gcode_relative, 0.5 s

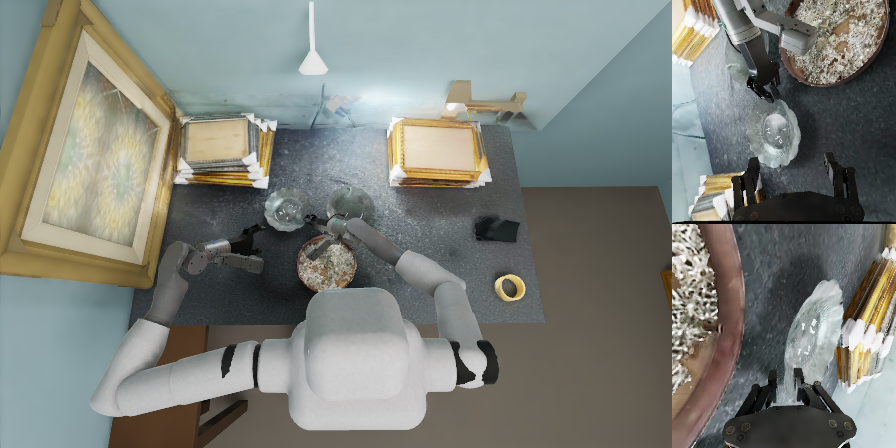R 465 139 36, 39 66 -64, 33 55 77, 18. L 351 278 198, 38 -55 -74, -77 25 -58, 72. Camera 58 34 1259, 31 0 -95, -2 -100 -1

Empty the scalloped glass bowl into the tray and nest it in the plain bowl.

T1 G91 G1 X5.2 Y10.5 Z-10.5 A-0.3 B0.0 C0.4 S0.0
